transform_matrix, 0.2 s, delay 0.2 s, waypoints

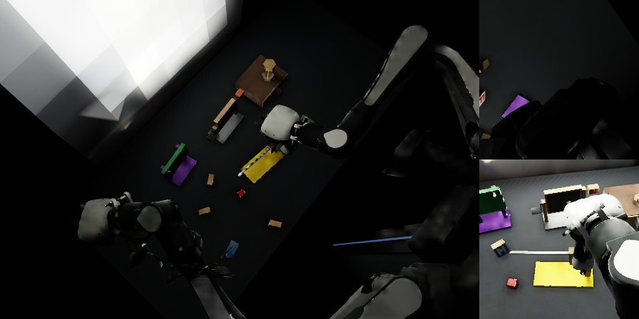R 369 8 110, 7 56 -82, 99 -12 0, 15, tips -48 -92 64, -48 -50 68, -30 -74 2, -42 -74 -12, -52 -71 -29. L 518 447 208, 14 -12 -98, 69 72 0, 30, tips 11 -97 78, 11 -41 79, 18 -73 14, 36 -72 6, 55 -70 -2. Camera 239 317 1011, 19 -21 -96, -76 -65 0
right matrix: 0.095 0.993 0.066 0.369 0.819 -0.115 0.562 0.008 0.566 0.001 -0.825 0.110; gripper: 0.015; thumb: -0.048 -0.092 0.064; index: -0.048 -0.050 0.068; middle: -0.030 -0.074 0.002; ring: -0.042 -0.074 -0.012; little: -0.052 -0.071 -0.029
left matrix: -0.709 0.692 0.136 0.518 0.681 0.722 -0.123 0.447 -0.183 0.005 -0.983 0.208; gripper: 0.030; thumb: 0.011 -0.097 0.078; index: 0.011 -0.041 0.079; middle: 0.018 -0.073 0.014; ring: 0.036 -0.072 0.006; little: 0.055 -0.070 -0.002

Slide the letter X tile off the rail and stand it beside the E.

right matrix: 0.100 0.993 0.059 0.369 0.818 -0.116 0.563 0.013 0.566 -0.008 -0.824 0.111; gripper: 0.000
left matrix: -0.709 0.693 0.134 0.518 0.682 0.721 -0.122 0.447 -0.181 0.004 -0.983 0.208; gripper: 0.036; thumb: 0.011 -0.096 0.078; index: 0.011 -0.043 0.078
